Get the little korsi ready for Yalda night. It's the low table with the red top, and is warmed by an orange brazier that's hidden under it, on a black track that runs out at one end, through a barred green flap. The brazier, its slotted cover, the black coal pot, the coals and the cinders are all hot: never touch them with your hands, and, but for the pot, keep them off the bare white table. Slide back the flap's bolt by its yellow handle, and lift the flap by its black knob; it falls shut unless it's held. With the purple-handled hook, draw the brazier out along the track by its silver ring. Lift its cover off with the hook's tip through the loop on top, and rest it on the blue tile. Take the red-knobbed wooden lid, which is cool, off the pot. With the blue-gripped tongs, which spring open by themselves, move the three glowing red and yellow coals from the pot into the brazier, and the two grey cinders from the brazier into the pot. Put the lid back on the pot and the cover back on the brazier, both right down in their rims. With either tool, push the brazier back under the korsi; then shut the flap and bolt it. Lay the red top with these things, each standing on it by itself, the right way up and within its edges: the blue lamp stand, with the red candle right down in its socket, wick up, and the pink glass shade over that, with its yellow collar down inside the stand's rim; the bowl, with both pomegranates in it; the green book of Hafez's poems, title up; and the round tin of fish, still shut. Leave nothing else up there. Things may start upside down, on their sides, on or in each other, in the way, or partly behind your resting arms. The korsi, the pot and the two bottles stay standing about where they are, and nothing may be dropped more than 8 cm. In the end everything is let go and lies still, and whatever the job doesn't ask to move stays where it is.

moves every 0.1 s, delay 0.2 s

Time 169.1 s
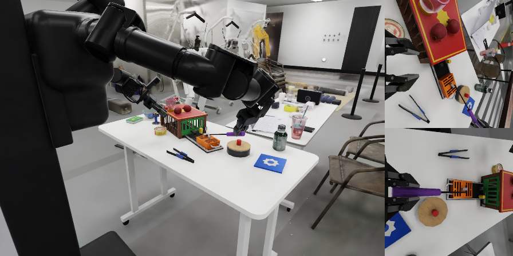C521 R547597491475587543586499551020e508521405 L462594554572568510514500401042e343529571

R501505499
R501503500
hold
hold
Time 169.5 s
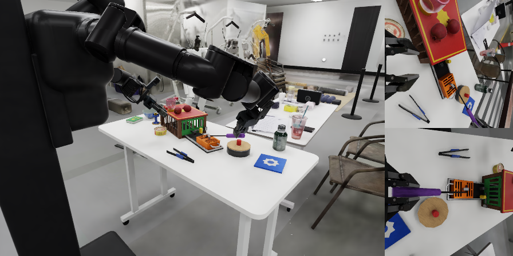C521 R547598491475587543586499551020e508522405 L462594554572568510514500401042e343529571

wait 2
R502500501 L502500500502501501500
R504500503 L504500501503503502500
R508499506 L509499501505506503500
R512498508 L513499502508509505500
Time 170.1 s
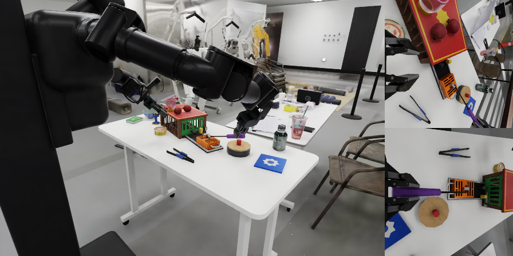C521 R548599491476587543586499551020e508522407 L462594554571569510512502401042e345529572

R515497510 L518498501510511507500
R517496511 L521497501511513508500
R515490510 L522497501512514508500
R513484508 L522497503512513508500
